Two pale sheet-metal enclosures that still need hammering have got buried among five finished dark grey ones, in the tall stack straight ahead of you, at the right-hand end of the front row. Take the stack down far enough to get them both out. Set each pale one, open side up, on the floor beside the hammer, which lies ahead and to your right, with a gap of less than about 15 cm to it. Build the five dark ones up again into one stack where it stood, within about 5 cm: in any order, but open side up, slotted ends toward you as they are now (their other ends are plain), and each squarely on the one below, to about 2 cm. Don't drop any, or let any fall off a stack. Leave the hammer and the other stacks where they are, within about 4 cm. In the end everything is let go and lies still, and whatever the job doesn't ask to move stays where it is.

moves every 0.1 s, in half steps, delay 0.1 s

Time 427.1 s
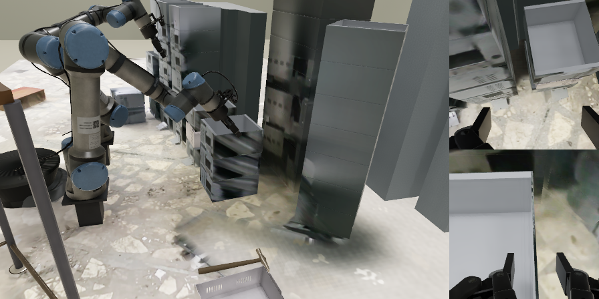C527 R517637570559577524536501407048 L425587684547587513523502403088

R450428529
R443428554
R434440592
R431450605499500498500
R430470621
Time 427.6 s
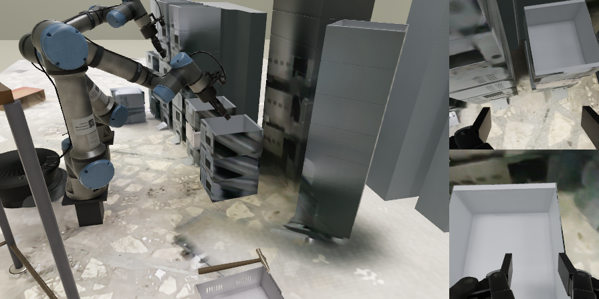C527 R505624582559577524536501407048 L425587684547587513523502403088

R431482624
R433502626
R433512626
R431522624
R428526621
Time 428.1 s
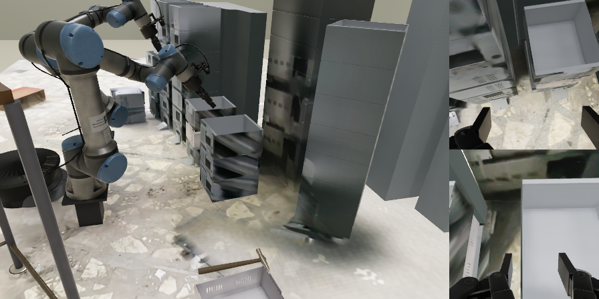C527 R487624613560577523536500407048 L425587684547587513523502403088

R425524618
R424522620
R432516607
R440512595
R466504555
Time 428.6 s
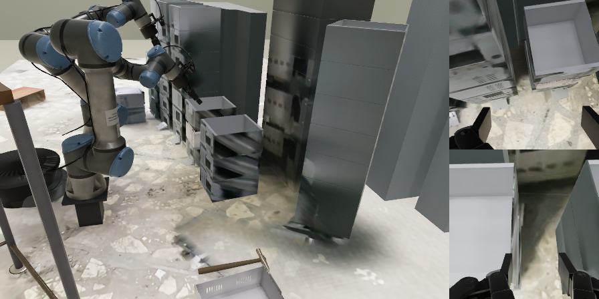C527 R471629639560577523536500407048 L425587684547587513523502403088

R485500523
hold
hold
R532522511
R562546522
R591568532
